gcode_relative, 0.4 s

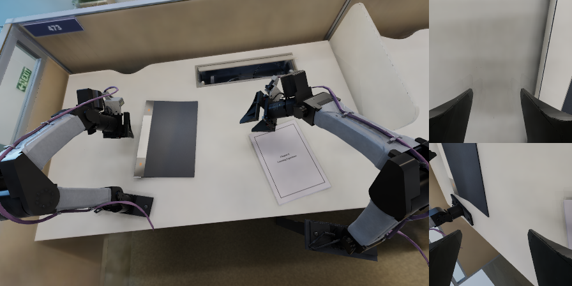R 343 -44 119, 6 78 -63, 0 -63 -78, 77. L 270 469 45, 31 3 -95, 13 -99 1, 56. Camera 51 2 715, 32 11 -94, 14 -99 -7

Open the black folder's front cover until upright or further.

T1 G91 G1 X1.4 Y39.2 Z-22.9 A3.0 B1.5 C0.7 S76.5
T2 G91 G1 X0.4 Y-0.2 Z0.1 A0.0 B0.0 C0.0 S55.6
